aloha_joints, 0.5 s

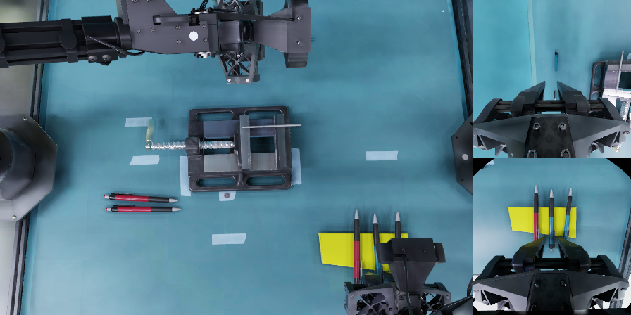R joints 48 19 23 -14 64 146, -208 -218 29, 34 -1 -94, -1 -100 1, 26. L joints 15 17 3 31 44 2, 201 -14 149, 47 -34 -81, -87 0 -50, 26. Camera -156 1 782, 22 3 -98, -1 -100 -4
[0.255, 0.288, 0.060, 0.541, 0.775, 0.032, 0.37, 0.836, 0.324, 0.403, -0.252, 1.125, 2.553, 0.37]

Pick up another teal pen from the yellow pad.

[0.255, 0.288, 0.060, 0.541, 0.775, 0.032, 0.38, 0.837, 0.334, 0.403, -0.252, 1.124, 2.551, 0.33]
